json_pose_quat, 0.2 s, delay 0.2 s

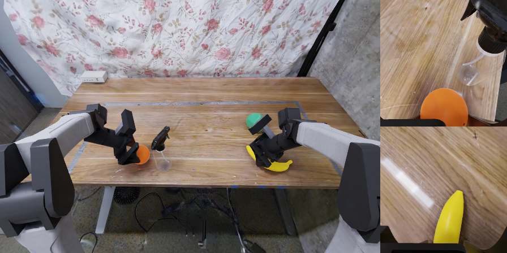R 407 -254 23, 35 33 -88, 68 -73 0, 55. L 420 238 57, 25 -65 -71, -94 -35 -1, 69. Camera 19 23 632, 68 1 -73, 0 -100 -1
{"right": {"position": [0.407, -0.254, 0.023], "rotation": [0.091, -0.902, -0.355, -0.231], "gripper": 0.055}, "left": {"position": [0.420, 0.238, 0.057], "rotation": [0.212, 0.759, -0.530, 0.314], "gripper": 0.069}}

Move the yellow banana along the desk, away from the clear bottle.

{"right": {"position": [0.406, -0.255, 0.035], "rotation": [0.099, -0.897, -0.360, -0.236], "gripper": 0.056}, "left": {"position": [0.418, 0.235, 0.049], "rotation": [0.225, 0.755, -0.531, 0.312], "gripper": 0.044}}
